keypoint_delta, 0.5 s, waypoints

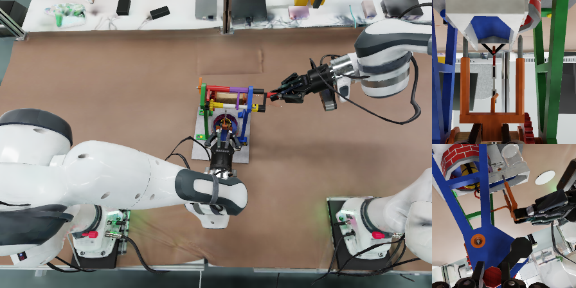R 179 628 389, -88 47 -9, -9 -33 -94, 18. L 11 733 319, 9 13 99, -100 0 10, 20. Camera 930, -3 94 33, 100 3 0

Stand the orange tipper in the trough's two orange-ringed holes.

R500500500498494483501506517 L500509501520498498482498502
